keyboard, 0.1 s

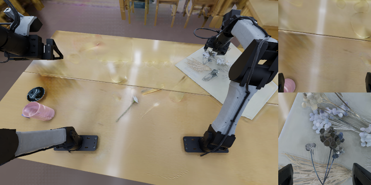R 452 512 557, 18 92 35, 88 1 -48, 71. L -344 306 312, 3 89 45, 100 -2 -2, 98. Camera 617, -1 89 46, 100 1 0

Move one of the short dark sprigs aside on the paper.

R> d2 w3
